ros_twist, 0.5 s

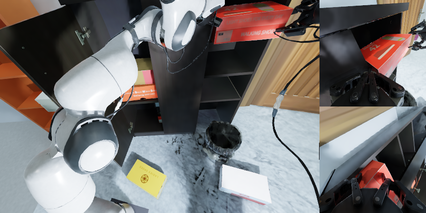R 799 -334 991, 72 54 -44, -66 35 -66, 70. L 753 -44 1019, 81 -37 -45, -51 -83 -24, 0. Camera 48 2 1218, 64 25 -73, 24 -96 -12

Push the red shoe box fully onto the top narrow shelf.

right_twist: {linear: {x: -0.088, y: -0.086, z: 0.013}, angular: {x: 0.00, y: -0.01, z: -0.10}}
right_gripper: {position: 0.070}
left_twist: {linear: {x: -0.092, y: 0.055, z: 0.011}, angular: {x: 0.04, y: 0.00, z: 0.06}}
left_gripper: {position: 0.000}
